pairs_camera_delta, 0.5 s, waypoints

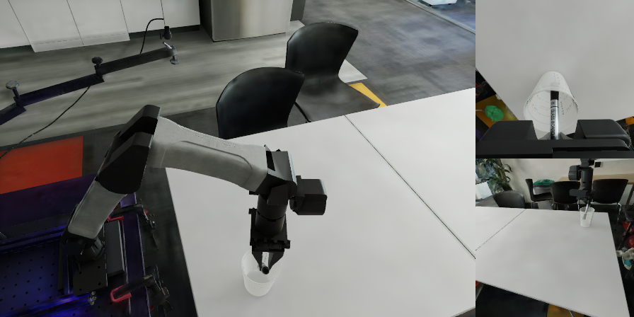R 58 233 642, -3 75 67, 100 7 -3, 13. Camera 773, 2 -69 -73

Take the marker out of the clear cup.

position x=-25 y=-131 z=-79 rotation rx=+9.5 ry=+3.2 rz=-13.7 grip=-5
